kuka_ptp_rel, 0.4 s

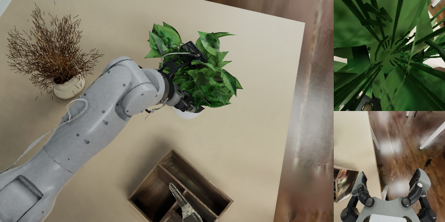R joints -88 -80 93 -125 -76 -3 64, 462 -244 193, 81 13 -58, 14 -99 -3, 121. L joints 50 -79 -81 -76 71 -12 -65, 611 221 144, 61 -20 -77, -31 -95 0, 103. Camera 236 7 905, 36 27 -90, 60 -80 0

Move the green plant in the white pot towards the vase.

L: PTP_REL {A1 -1.19, A2 2.82, A3 -3.18, A4 3.50, A5 -0.46, A6 0.05, A7 1.52}
L: GRIP(62.4)
